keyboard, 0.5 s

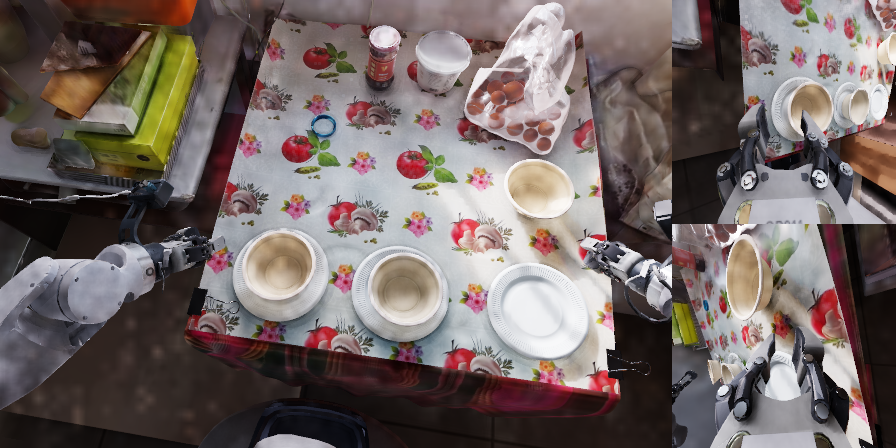R 468 782 281, -27 68 68, 71 62 -34, 22. L -215 721 268, 46 71 53, 88 -46 -14, 45. Camera 845, 0 92 39, 100 0 0

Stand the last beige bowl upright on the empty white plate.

R> d11 r9 w85 i1 q2 l12
